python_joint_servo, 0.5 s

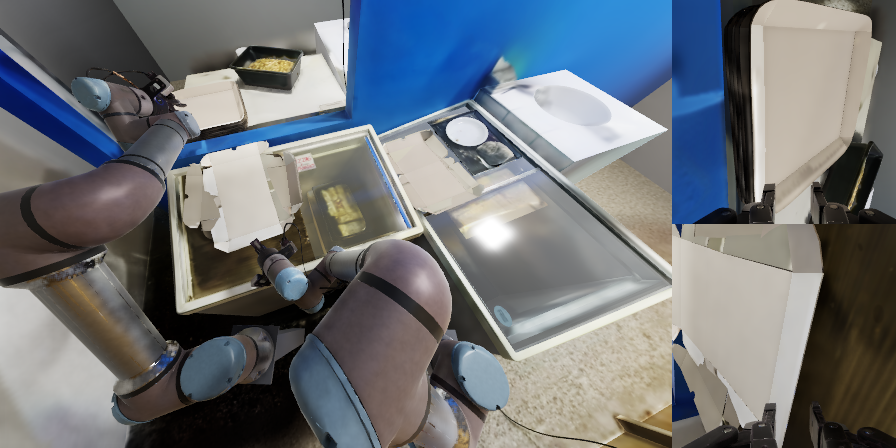R joints 141 -50 116 -212 -92 277, 347 328 72, 54 64 -54, -42 -35 -84, 29. L joints 109 -47 62 -155 -108 87, 857 654 286, 79 -6 -61, 61 27 75, 30. Camera 99 15 749, 46 2 -89, 2 -100 -1
right.servo_j([2.469, -0.877, 2.022, -3.706, -1.602, 4.837])
right.gripper.move(0.029)
left.servo_j([1.906, -0.819, 1.089, -2.706, -1.886, 1.521])
left.gripper.move(0.030)

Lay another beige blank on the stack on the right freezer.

right.servo_j([2.462, -0.775, 1.938, -3.756, -1.618, 4.844])
